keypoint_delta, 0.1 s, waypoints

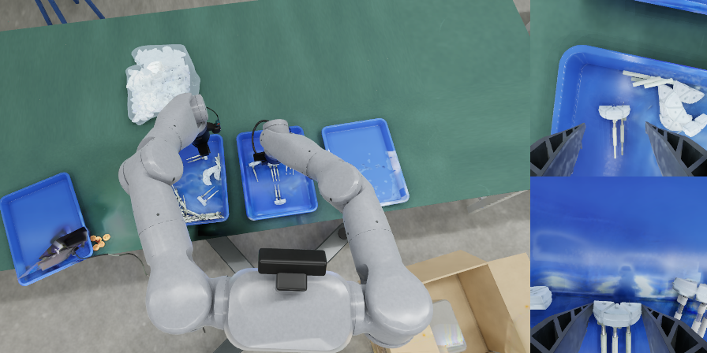R 32 1251 487, -1 100 8, 99 0 16, 38. L -217 1194 521, 1 100 0, 31 0 -95, 52. Camera 1268, 0 94 33, 100 0 0

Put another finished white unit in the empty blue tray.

R500499500505500500496500498 L501500500498501497497501505
